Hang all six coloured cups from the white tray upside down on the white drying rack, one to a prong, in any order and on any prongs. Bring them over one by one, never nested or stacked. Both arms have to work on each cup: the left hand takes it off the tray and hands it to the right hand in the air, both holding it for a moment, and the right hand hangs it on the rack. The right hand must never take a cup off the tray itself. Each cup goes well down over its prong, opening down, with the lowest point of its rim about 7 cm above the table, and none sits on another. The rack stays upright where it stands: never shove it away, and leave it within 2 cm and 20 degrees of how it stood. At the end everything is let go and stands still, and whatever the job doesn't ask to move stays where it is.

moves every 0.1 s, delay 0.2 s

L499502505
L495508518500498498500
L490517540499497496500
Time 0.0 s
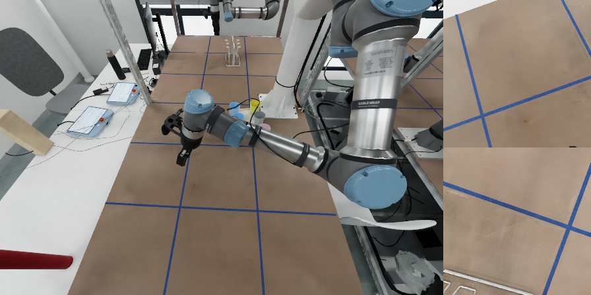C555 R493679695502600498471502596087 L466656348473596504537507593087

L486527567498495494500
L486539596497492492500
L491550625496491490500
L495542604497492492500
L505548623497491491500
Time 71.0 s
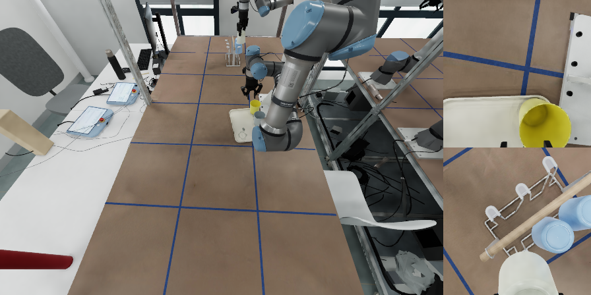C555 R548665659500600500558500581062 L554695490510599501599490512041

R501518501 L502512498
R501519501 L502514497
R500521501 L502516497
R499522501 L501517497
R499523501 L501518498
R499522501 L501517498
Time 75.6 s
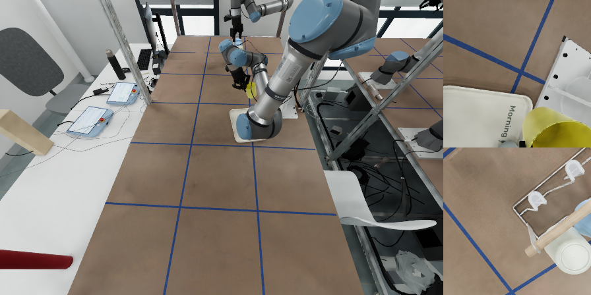C555 R538672643510599487562504578087 L544684495544590497584460536003

R471458442477498491500 L469456516505477478496
R471458442476497491500 L468456517506477478496
R471458442475498492500 L468456517507476478496
R470458442475498493500 L468456517508476478496
R470458442474498494500 L468456517509475479496
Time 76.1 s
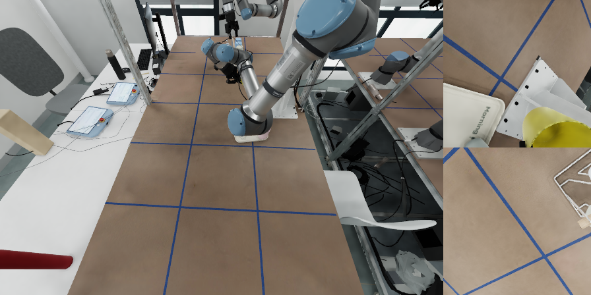C555 R529658624523591464561516577087 L535670500565575513560440553003

R470458442474499495500 L467456517510475479496
R470459442473499496500 L467457516511475480496
R470459442473500496500 L466458515511474480496
R470459443473501497500 L466458515512474480496
R472460445474501497500 L466458515512473481496
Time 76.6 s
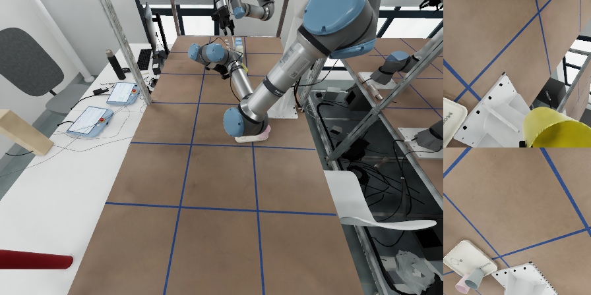C555 R520646607529576442561532572087 L526656506573557537530424558003

R478468457479501499500 L473468511510479486496
R477468456479503500500 L473468511510479486496
R476467454478504501500 L472466511511479486496
R473465449477505501500 L470463513512477485496
R471462446475506501500 L468460514512474484496
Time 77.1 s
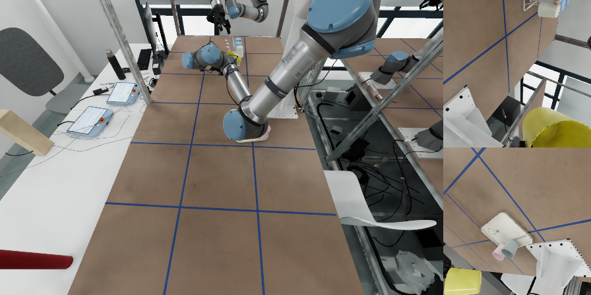C555 R513636593531560426563546563087 L518646510571540558504416553003

R470461444475507501500 L467458514513473484496
R470460444475508502500 L466457514513472484496
R470460443476509502500 L465457514513471485496
R470459443477510503500 L464457513512471485496
R469459443478511504500 L464458513511471486496
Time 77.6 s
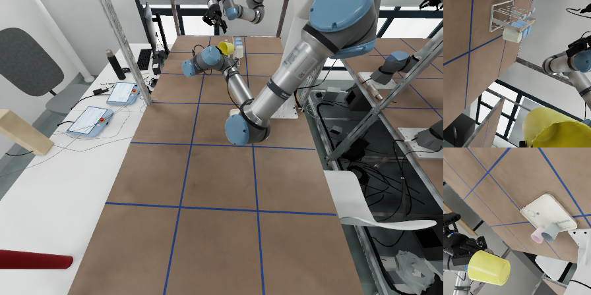C555 R504624576525537411566561544087 L509633515557518580475411538003

R469460443479513504500 L465458513511470486496
R469460444480514504500 L466459513510470487496
R469460444481515505500 L466459513510470488496
R471462447483515505500 L468462512508471489496
R474464450485515505500 L470464511507473490496
